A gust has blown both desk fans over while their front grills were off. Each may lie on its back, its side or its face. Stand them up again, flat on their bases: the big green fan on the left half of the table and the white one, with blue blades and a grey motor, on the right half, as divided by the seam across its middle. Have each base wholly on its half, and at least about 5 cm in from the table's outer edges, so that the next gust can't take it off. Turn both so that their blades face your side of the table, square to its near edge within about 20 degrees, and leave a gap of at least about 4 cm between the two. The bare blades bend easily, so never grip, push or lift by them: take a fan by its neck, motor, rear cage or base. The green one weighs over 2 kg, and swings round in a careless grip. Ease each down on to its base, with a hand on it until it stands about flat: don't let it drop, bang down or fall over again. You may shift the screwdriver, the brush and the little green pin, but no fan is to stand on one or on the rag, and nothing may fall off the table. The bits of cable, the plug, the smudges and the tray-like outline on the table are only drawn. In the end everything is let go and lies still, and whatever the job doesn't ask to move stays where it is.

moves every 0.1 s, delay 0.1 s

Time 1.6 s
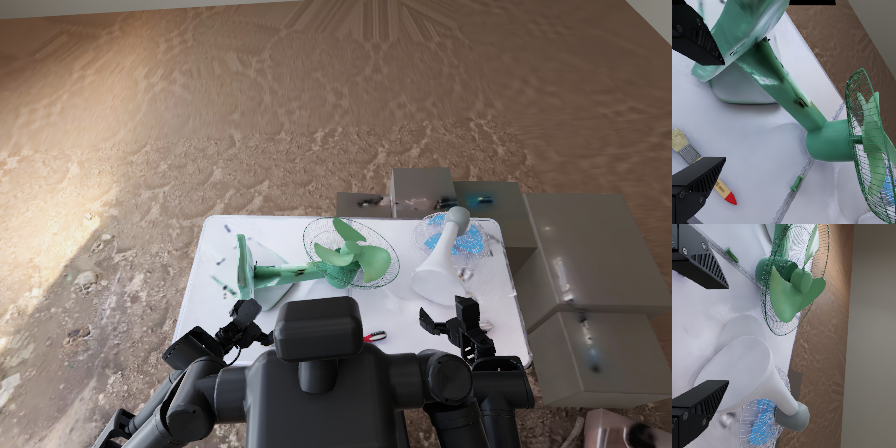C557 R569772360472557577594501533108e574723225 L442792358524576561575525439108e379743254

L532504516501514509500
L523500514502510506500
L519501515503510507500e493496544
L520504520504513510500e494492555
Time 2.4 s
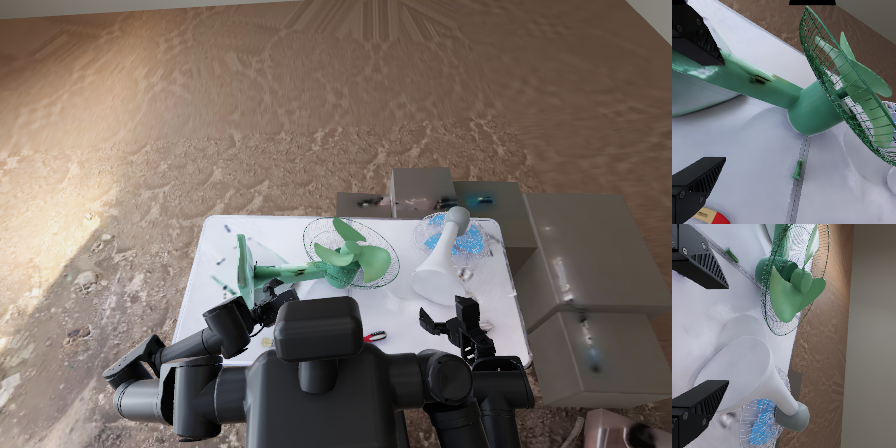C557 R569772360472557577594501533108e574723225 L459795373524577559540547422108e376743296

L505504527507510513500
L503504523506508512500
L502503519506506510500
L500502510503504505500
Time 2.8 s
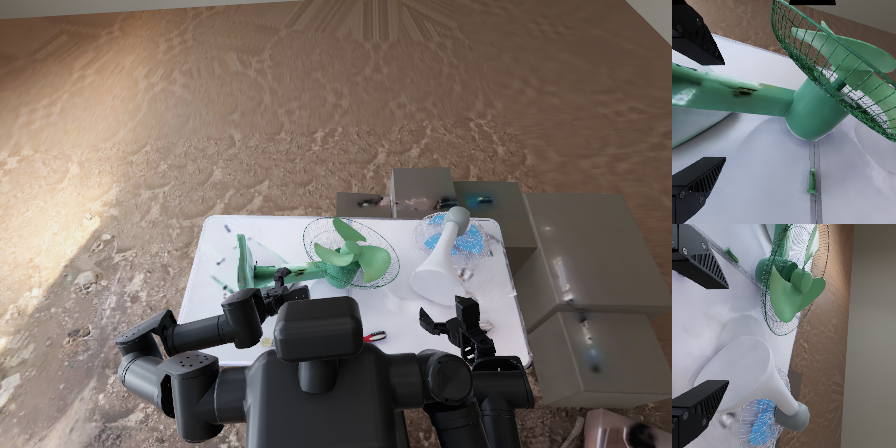C557 R569772360472557577594501533108e574723225 L461796383519575564521560423108e378738311

L499502509502503504500
L498501511503502505500
L499501510503502505500
L499502507502502504500
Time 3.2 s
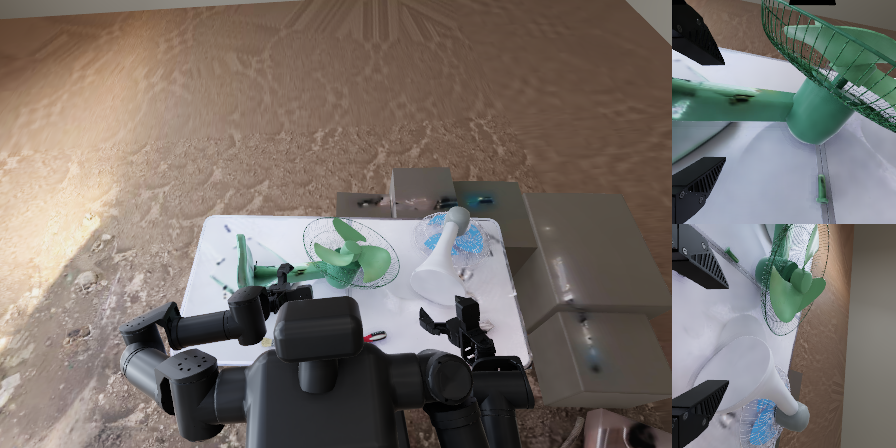C557 R569772360472557577594501533108e574723225 L461797387517573566514564425108e379735315

L499501507502502504500
L499501507502502503500
L499501507502502503500
L499501506502501503500
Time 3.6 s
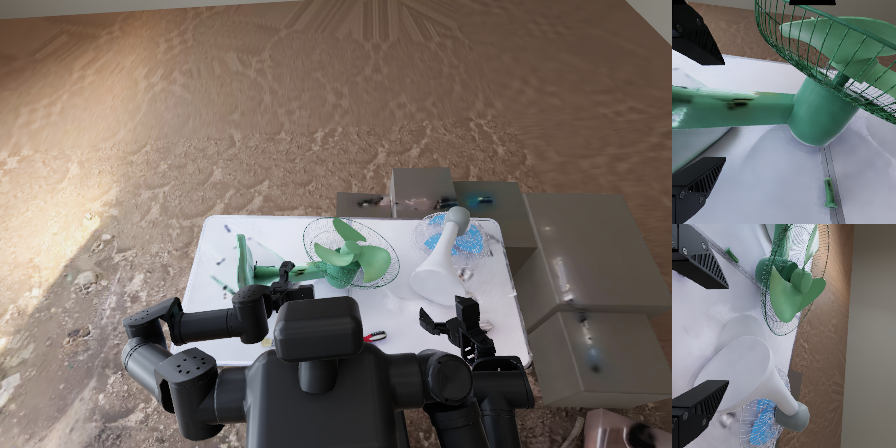C557 R569772360472557577594501533108e574723225 L461797390515572567508567426108e380734318

L500500505
L500500502
hold
hold
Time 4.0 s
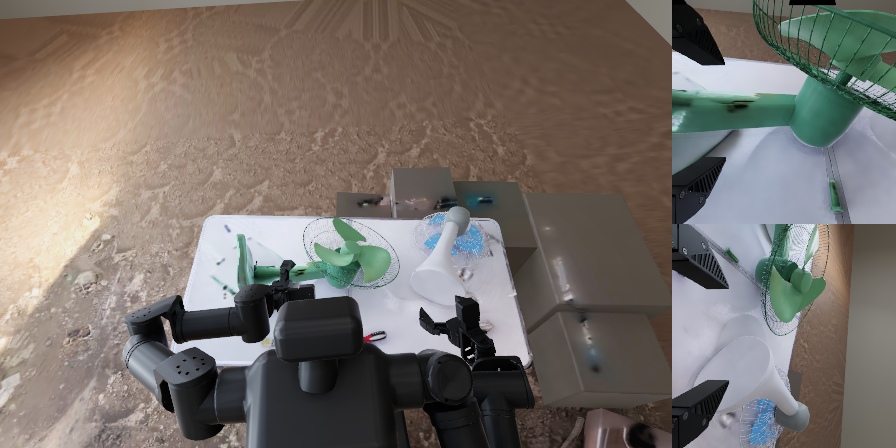C557 R569772360472557577594501533108e574723225 L461797391514572568507568427108e381733320

hold
L501507509500501501500
L503515517
L502522523
L502524523
L500518516
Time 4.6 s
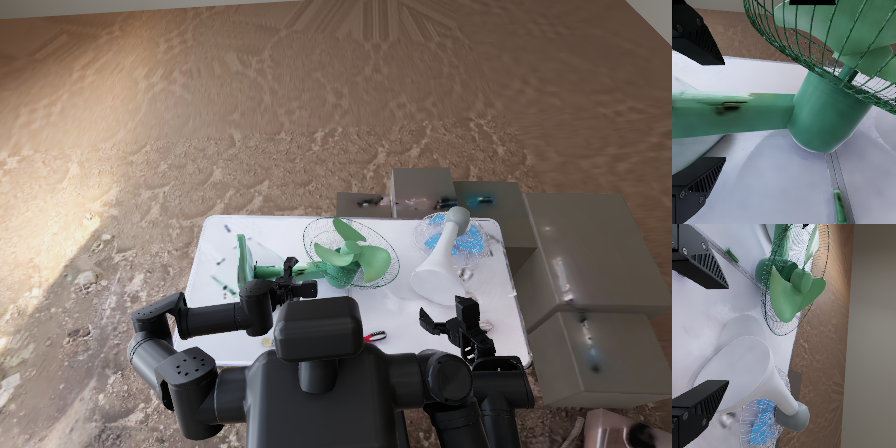C557 R569772360472557577594501533108e574723225 L463804399515572568505568427108e384734322

L500516512
L502515512
L501515511
L500512509
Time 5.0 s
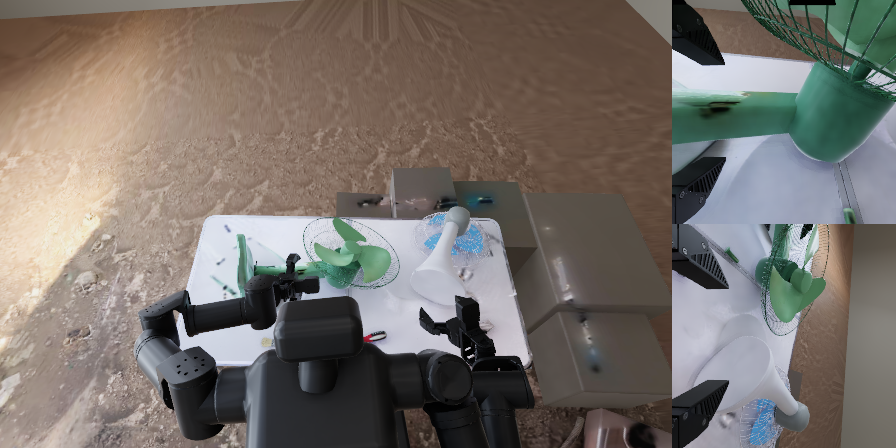C557 R569772360472557577594501533108e574723225 L463809404514572568505568427108e386736323

L501510506
L500508505
L501507504
L500506504
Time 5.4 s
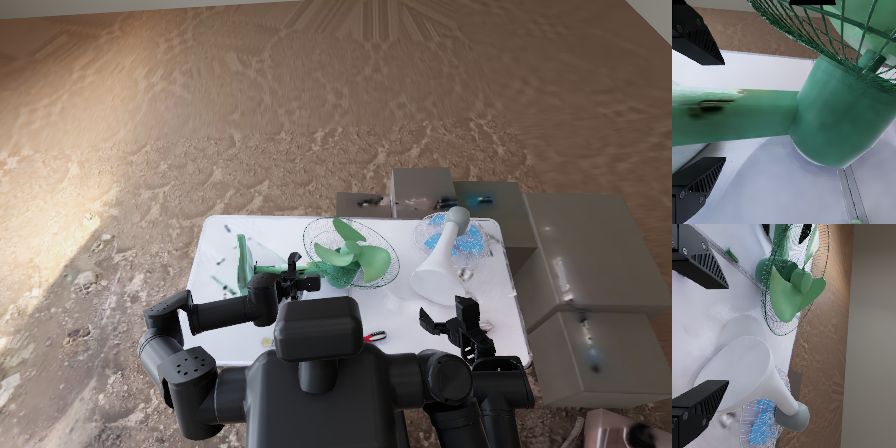C557 R569772360472557577594501533108e574723225 L464812406514572568505568427108e388737324

L500506503
L500506503
L501506503
L501504502
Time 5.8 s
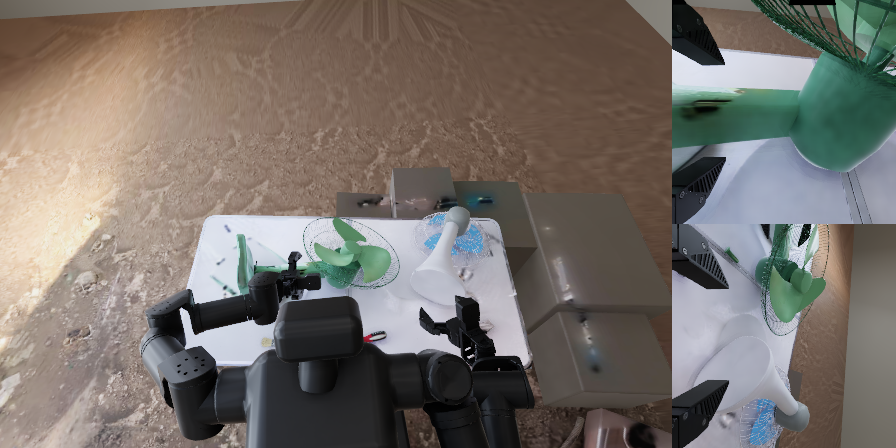C557 R569772360472557577594501533108e574723225 L464814408514572568505568427108e389738325

L500503500500500500460
L500502499500500500460
L499502499500500500460
L499502499500500500460
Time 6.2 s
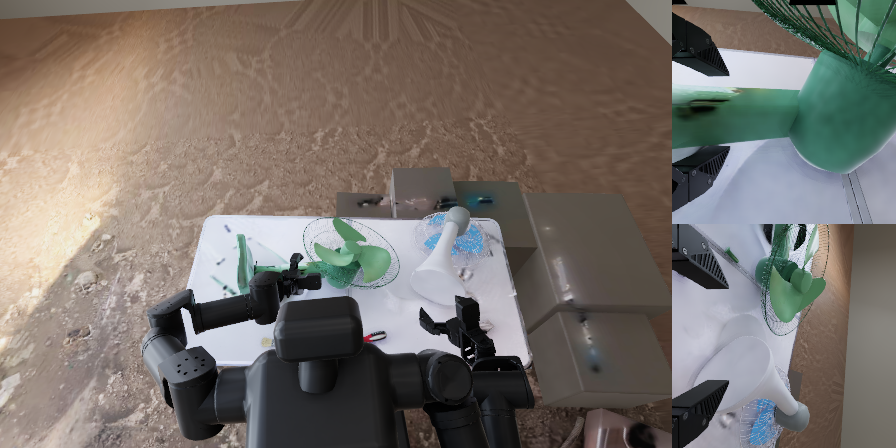C557 R569772360472557577594501533108e574723225 L464815408514572568505568427082e390738325

L499500501501500500460
L500499501501500500460
L500499501501500500460
hold
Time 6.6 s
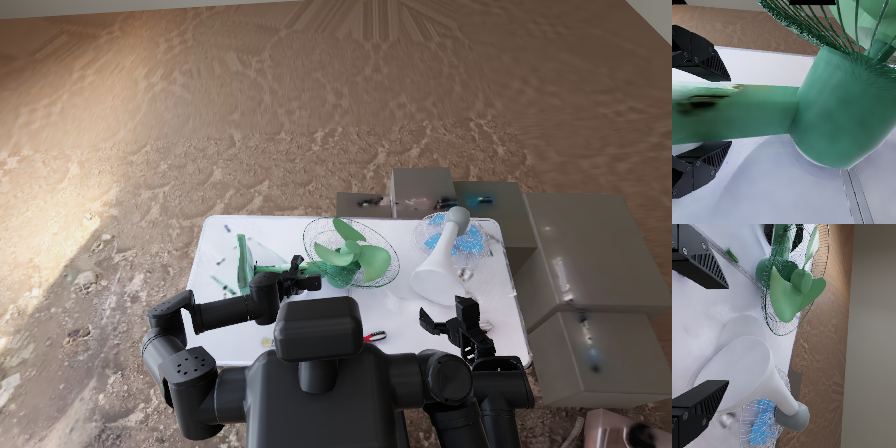C557 R569772360472557577594501533108e574723225 L464815408514572568505568427077e389738324

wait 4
L498495503500499498490
L496490505501497496490
L491483509501495493490
L490476513503493491490
L487465520505491488490
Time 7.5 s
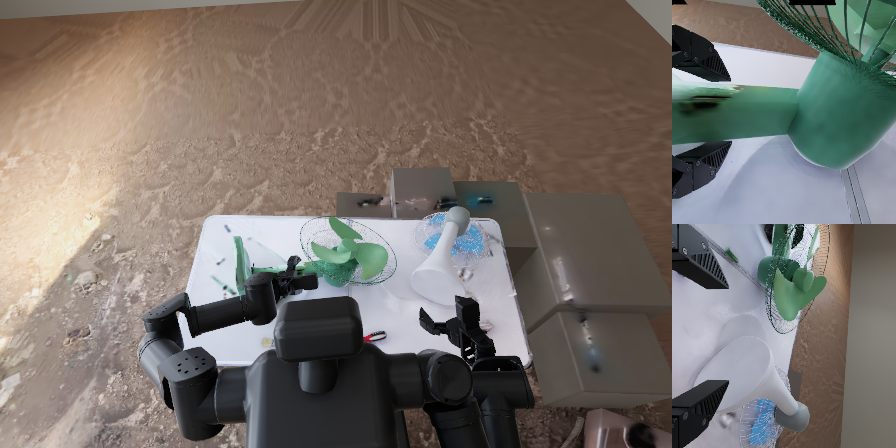C557 R569772360472557577594501533108e574723225 L461814408515572568512567427077e387738322

L486457524507491485490
L483452526509490484490
L479452525509489484490
L476453523510489483490
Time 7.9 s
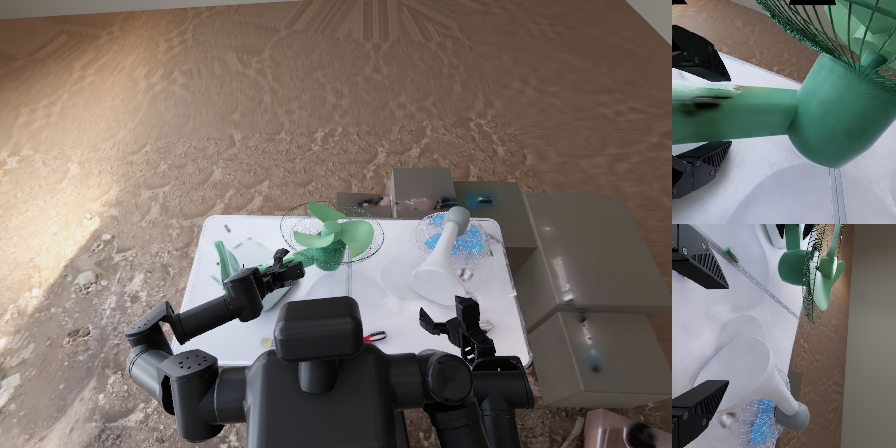C557 R569772360472557577594501533108e574723225 L453805412517566573535565433077e381738314

L475453521511489483490
L473456517510488484490
L473459515510489484490
L474460512511489484490
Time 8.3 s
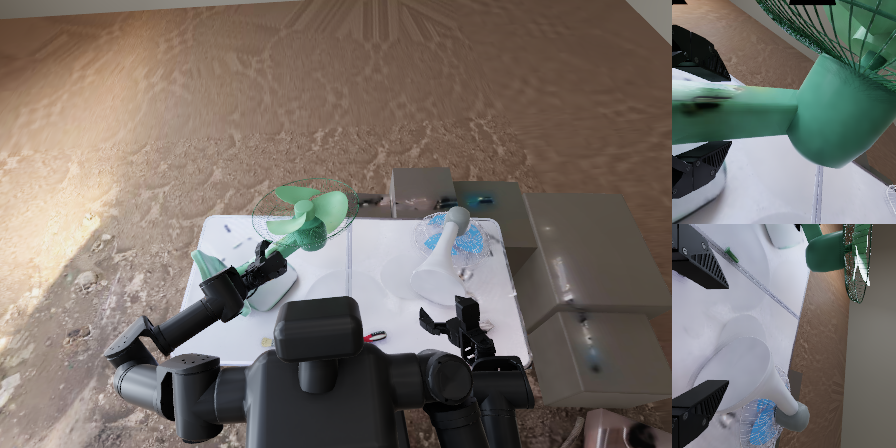C557 R569772360472557577594501533108e574723225 L442793417517555582559561447077e375738304

L473461510511489485490e492502473
L473464506511489486490e493502473
L473465504512488485490
L474468502513489486490
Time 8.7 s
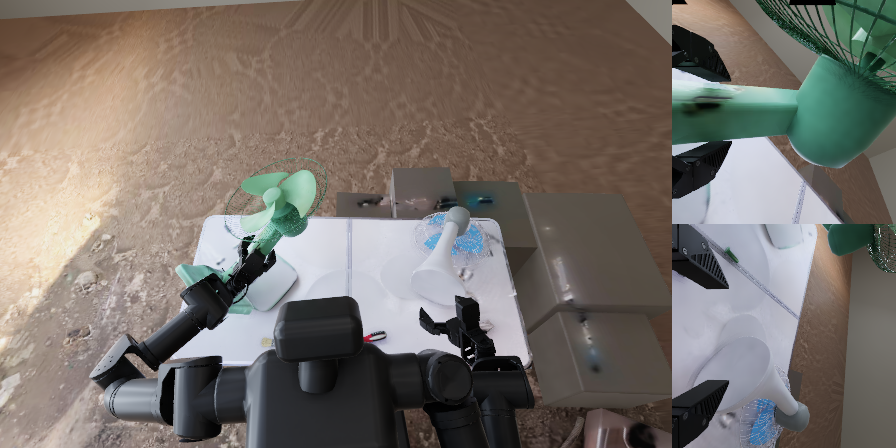C557 R569772360472557577594501533108e574723225 L430783419512541591577553466077e371738293

L475470499513489486490
L475473496513489487490
L476475494513489487490
L478478491513490488490
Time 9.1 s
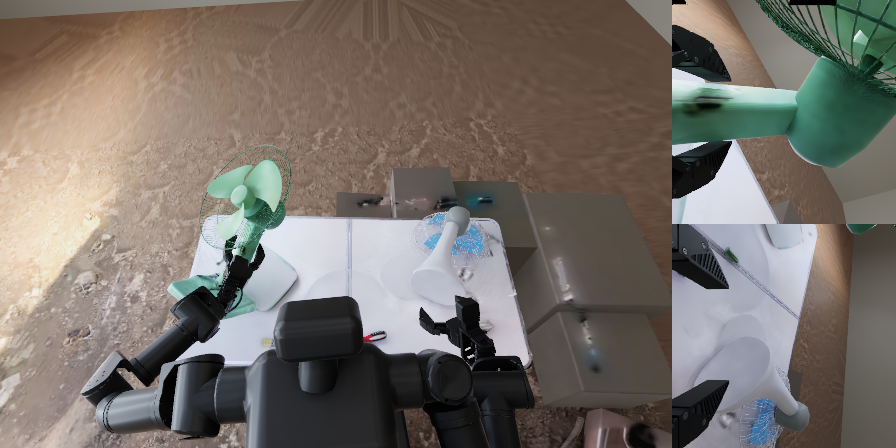C557 R569772360472557577594501533108e574723225 L419775417502524597589543488077e370738284

L479480488513490488490
L481484485514490489490e512516479
L483487483515489489490e516521479
L485491480515489490490
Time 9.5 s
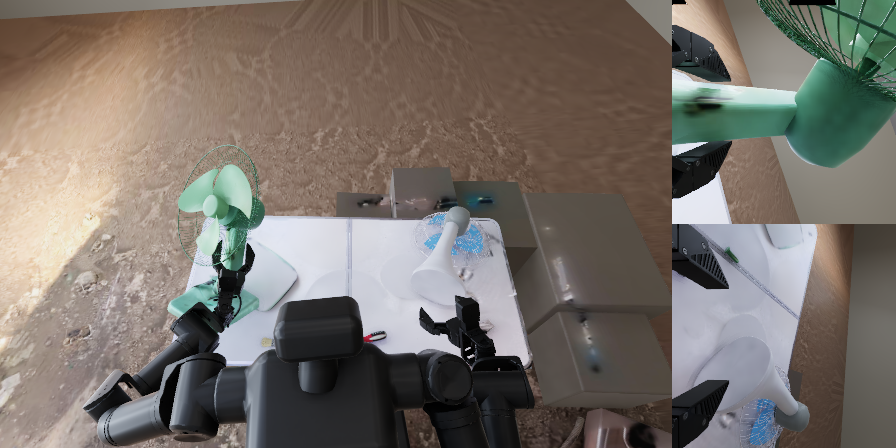C557 R569772360472557577594501533108e574723225 L410770411489505599595530509077e372742277

L486495479514490491490
L489500477514490492490
L491504476513490492490
L496506485507495495490
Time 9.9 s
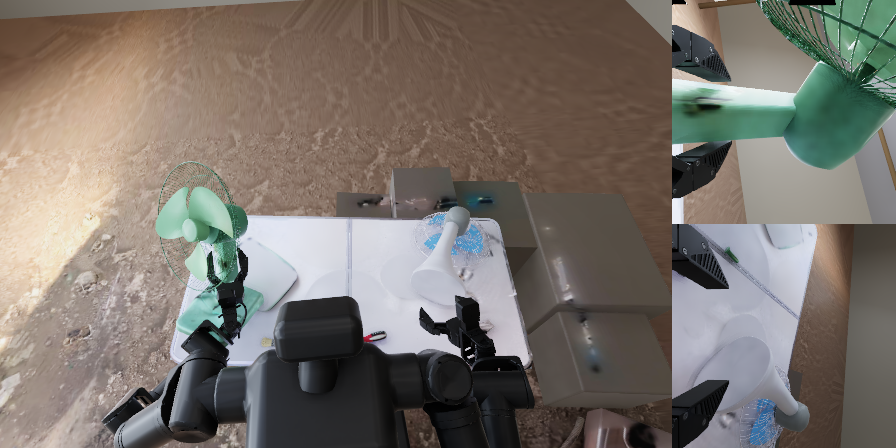C557 R569772360472557577594501533108e574723225 L405766402472485595594515530077e381751271

L498508488505496497490
L498508487506495498490e522515494
L497508488506495497490e522515495
L498507491505497498490
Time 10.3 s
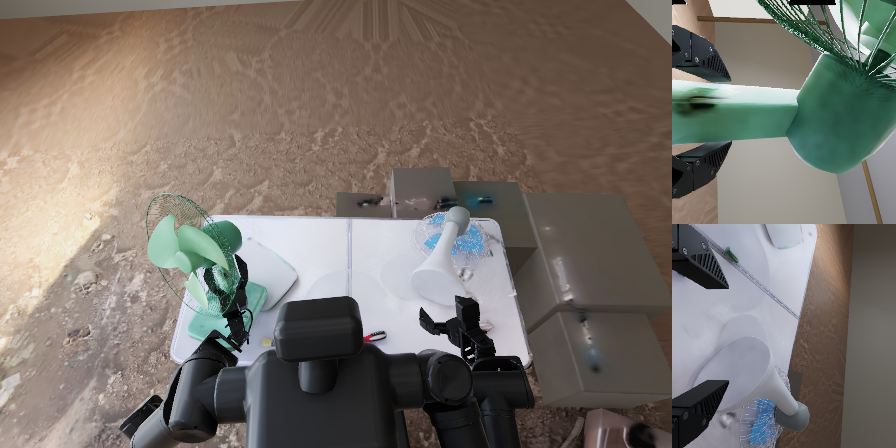C557 R569772360472557577594501533108e574723225 L404767395465476590592506538077e388756269

L498505493504497499490
L499503494503497499490
L499503494503498499490
L499504496
